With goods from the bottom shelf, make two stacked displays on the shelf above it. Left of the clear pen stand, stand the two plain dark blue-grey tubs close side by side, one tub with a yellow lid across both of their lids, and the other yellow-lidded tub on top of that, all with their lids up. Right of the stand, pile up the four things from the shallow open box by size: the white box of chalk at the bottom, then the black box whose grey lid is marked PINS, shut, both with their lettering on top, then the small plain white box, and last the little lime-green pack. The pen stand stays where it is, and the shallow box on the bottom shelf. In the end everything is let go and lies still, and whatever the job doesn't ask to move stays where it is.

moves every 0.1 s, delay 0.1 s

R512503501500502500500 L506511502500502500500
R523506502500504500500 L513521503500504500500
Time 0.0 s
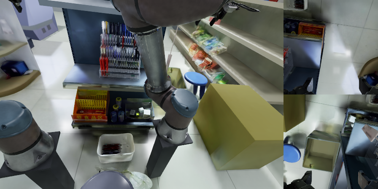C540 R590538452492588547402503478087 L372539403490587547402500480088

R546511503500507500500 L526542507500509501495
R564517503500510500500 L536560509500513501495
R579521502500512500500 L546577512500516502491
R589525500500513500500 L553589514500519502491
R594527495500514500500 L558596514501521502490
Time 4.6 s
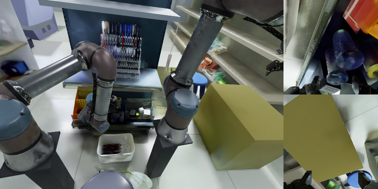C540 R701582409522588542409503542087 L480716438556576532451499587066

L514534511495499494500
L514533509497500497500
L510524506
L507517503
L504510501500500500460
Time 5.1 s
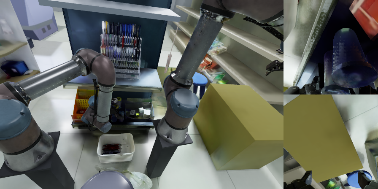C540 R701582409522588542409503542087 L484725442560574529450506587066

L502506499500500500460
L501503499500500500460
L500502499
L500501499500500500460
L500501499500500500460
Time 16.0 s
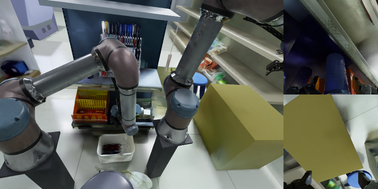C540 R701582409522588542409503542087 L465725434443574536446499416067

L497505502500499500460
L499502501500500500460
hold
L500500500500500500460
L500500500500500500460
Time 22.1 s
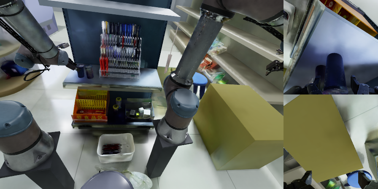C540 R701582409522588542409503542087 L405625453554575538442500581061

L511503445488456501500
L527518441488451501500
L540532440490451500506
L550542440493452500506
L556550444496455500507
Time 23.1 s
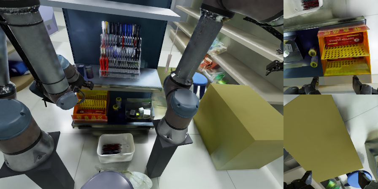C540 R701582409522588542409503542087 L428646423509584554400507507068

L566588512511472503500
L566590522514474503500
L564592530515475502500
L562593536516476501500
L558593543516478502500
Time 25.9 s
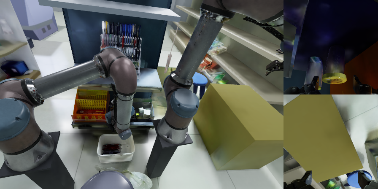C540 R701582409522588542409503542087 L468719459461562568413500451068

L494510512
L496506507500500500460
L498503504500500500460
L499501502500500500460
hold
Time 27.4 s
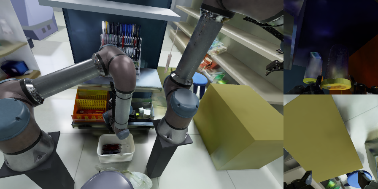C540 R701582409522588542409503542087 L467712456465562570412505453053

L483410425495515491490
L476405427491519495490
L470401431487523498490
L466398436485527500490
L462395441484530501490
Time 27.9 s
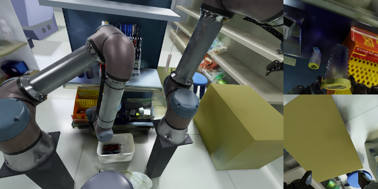C540 R701582409522588542409503542087 L462686435482569570406509467053

L459392451485532501490
L455390459487532501490
L452389476491532499490
L449389489494532498490
L447391506498531496490
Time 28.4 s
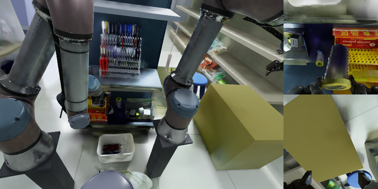C540 R701582409522588542409503542087 L450654422502579561400505497053

L445392519501531495490
L444395532505532496490
L444396542508532496490
L444399552512534497490
L444402559515535497490
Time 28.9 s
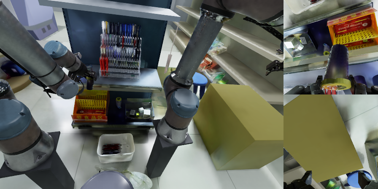C540 R701582409522588542409503542087 L434623429525579556405509529053

L448418567518537496490
L453434573521539496490
L465461566519535496490
L477483558517530496490
L486495539512521497490
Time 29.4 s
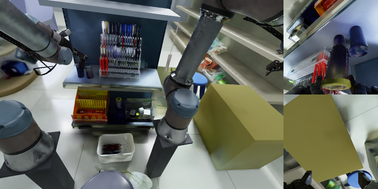C540 R701582409522588542409503542087 L421601449549568555423504564053

L493501524508513498490
L497501512505507499490
L499501505502503499490
hold
hold
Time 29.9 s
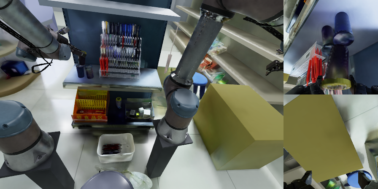C540 R701582409522588542409503542087 L418601457558562553433500574053

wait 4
L502505500
L504511501
L503514501
L503516501
L501513501
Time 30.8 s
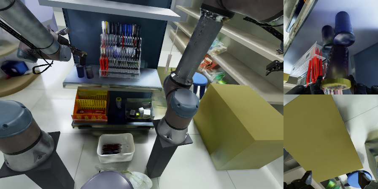C540 R701582409522588542409503542087 L419602457559561553433500574053

L501509500
L500506500501500500519
L500504500501500500519
L500503500500500500519
L500502500500500500519
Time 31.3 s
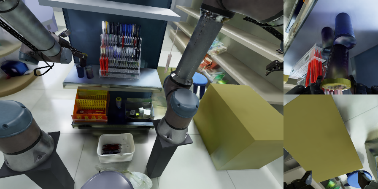C540 R701582409522588542409503542087 L419604458559561553433500574054

L500502500500500500518
hold
hold
hold
L493494493
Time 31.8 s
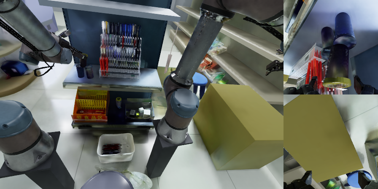C540 R701582409522588542409503542087 L419604458559561553433500574072

L486486486
L478480473498495500500
L473476463496489500500
L486496450491477499500
L500518441488466498500
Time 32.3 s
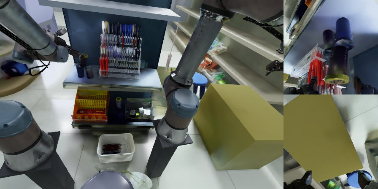C540 R701582409522588542409503542087 L415601453557562554431501572072

L521544439487461498500
L536562440487459498500
L547575445489460498494
L553581449492463498494
L556585454494466499494
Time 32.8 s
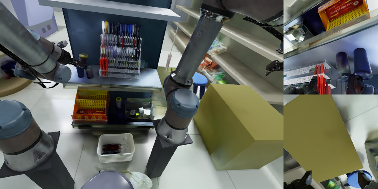C540 R701582409522588542409503542087 L422615436535570562409510540072

L559587458497469499490
L559589467500471499500
L560591475502473500500
L559593490506475498500
L558595502509476497500
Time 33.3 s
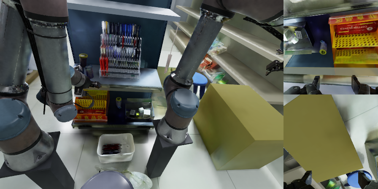C540 R701582409522588542409503542087 L440642424514573567401512508063

L556596519512476495500
L553596531515476492500
L550594545516477491500
L547592555517478489500
L543587564515481491500
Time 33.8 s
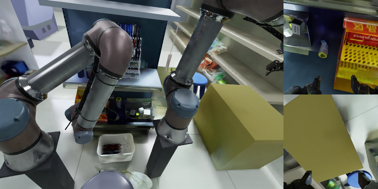C540 R701582409522588542409503542087 L457671430500563577403518485062

L539582570514483493500
L534577578510488497500
L530573584508492502500
L523567585504497506500
L517563585502500510500
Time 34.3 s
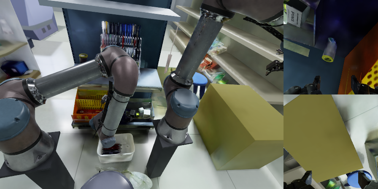C540 R701582409522588542409503542087 L469695451491553584408527473062

L511552572500503511500
L506542560499504510500
L503528541499503508500
L501518525499502505500
L500510514499501503500
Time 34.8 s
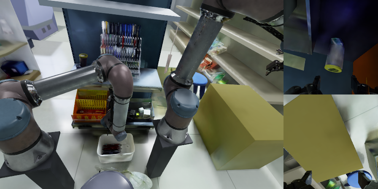C540 R701582409522588542409503542087 L473710471488552585405518475062

L500505507
L500503503
L500501501
hold
hold
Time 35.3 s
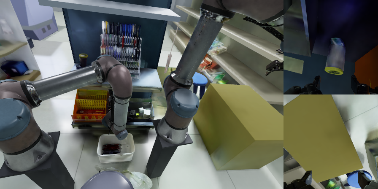C540 R701582409522588542409503542087 L473712474487552585404517476062

L498508510499503503500
L497516520498506506500
L496526532498509510500
L495532540497511512500
L495532541498509510500
L495530540498507508500
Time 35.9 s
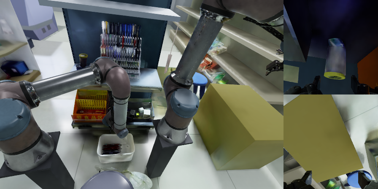C540 R701582409522588542409503542087 L472717480489553584402510481062

L496522530499505505500
L497514520499503503500
L498508511500501502460
L499504506500501501460
L500502503500500501460
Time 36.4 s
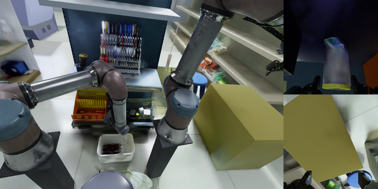C540 R701582409522588542409503542087 L471723488491553584401504486062

hold
L500501501500500500460
L499501500500500500460
L499501500500500500460
L500492496
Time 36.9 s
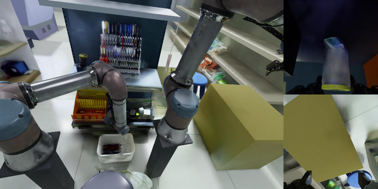C540 R701582409522588542409503542087 L471723489491553584401504486053

L501484493
L504471476501497498490
L508458462503495495490
L507448440504493491490
L504442423505492488490
L498438411505493486490
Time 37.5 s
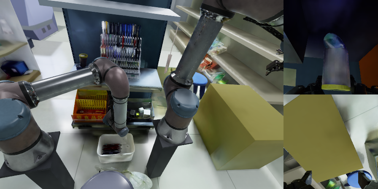C540 R701582409522588542409503542087 L472715480489552585402507483053

L492436404504495485490
L487433404501499487490
L483431406499502489490
L479425411495506494490
L476420415492510498490
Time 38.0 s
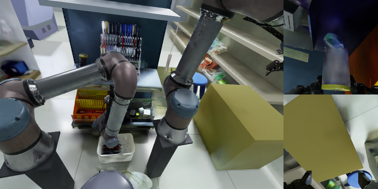C540 R701582409522588542409503542087 L469697452493552585404521480053

L474413421489514502490
L472408426486517504490
L469404436486519505490
L467401445486520505490
L463397461488520503490
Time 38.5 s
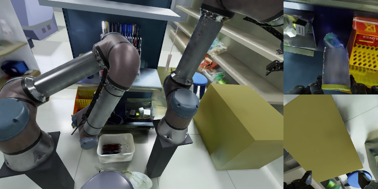C540 R701582409522588542409503542087 L462671429504561579402518491053

L460394475490520501490
L456393493494519498490
L453393507497519495490
L451393519500518493490
L450393527502518492490
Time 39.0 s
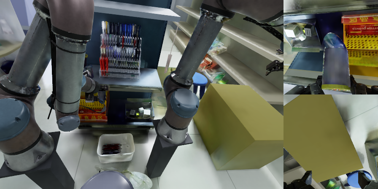C540 R701582409522588542409503542087 L450640423519569570402518510053

L449392533504518492490
L450391538506518492490
L449391542507519492490
L448392544508520493490
L448396551511524496490
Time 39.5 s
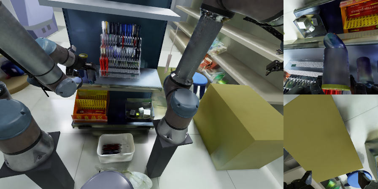C540 R701582409522588542409503542087 L436610434538565566407525528053

L448400556514528498490
L456422559518532504490
L464443561521534509490
L475468552520530510490
L485485543518526511490
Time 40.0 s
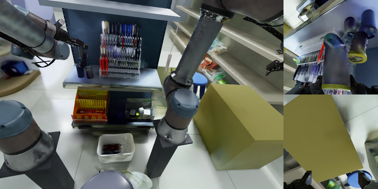C540 R701582409522588542409503542087 L423584450556556561420519557053

L491494529513518508490
L496498518508511505490
L498499510504506503490
L499499505502503501490
L499499503
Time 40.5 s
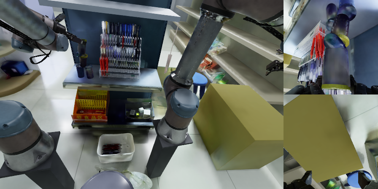C540 R701582409522588542409503542087 L421582459563553557431505572053

hold
hold
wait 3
L500505501
L499511502
L499514502
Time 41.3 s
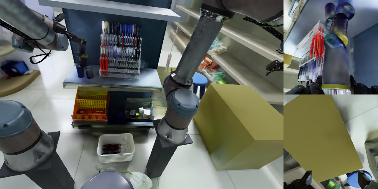C540 R701582409522588542409503542087 L420582459564553556432504573053

L499515502
L500512500
L500508500
L500505499500500500519
L500503499500500500519
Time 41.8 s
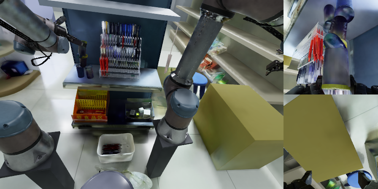C540 R701582409522588542409503542087 L420585460564553556432504573053

L500502499500500500519
L500501499500500500519
L500501499500500500518
hold
hold
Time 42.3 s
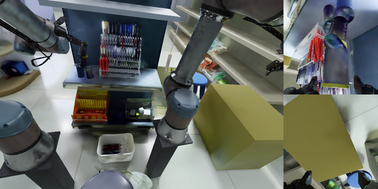C540 R701582409522588542409503542087 L420585460564553556432504573072

hold
L493494492
L485488486
L478484473496495498500
L473483463492490496500
L486502452484480492500
